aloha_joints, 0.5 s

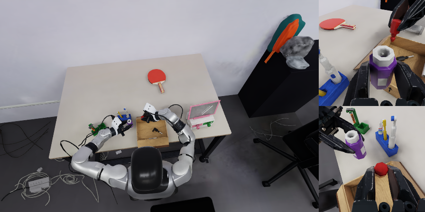R joints -70 -33 37 15 50 58 37, 351 40 168, 23 81 -54, 93 -34 -12, 17. L joints -69 83 -95 -3 -86 -14 -25, 330 122 148, 58 -75 -30, -79 -61 0, 30. Camera -134 -40 1051, 54 -2 -84, -5 -100 -1
[-1.199, 1.455, -1.658, -0.061, -1.505, -0.237, -0.441, 0.35, -1.214, -0.577, 0.647, 0.265, 0.866, 1.015, 0.654, 0.21]

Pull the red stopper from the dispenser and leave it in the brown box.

[-1.199, 1.455, -1.658, -0.061, -1.505, -0.237, -0.441, 0.00, -1.135, -0.572, 0.781, 0.381, 0.709, 0.788, 0.741, 0.00]
